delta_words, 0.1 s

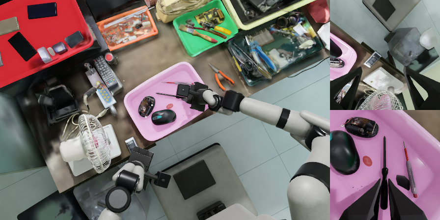R 74 1083 193, -59 80 11, 18 0 98, 15. L -92 959 -75, 2 100 -2, -33 -2 -94, 89. Camera 1102, 0 99 13, 100 0 0

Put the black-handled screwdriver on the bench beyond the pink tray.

R near 2 ccw 1 close 15 L open 1
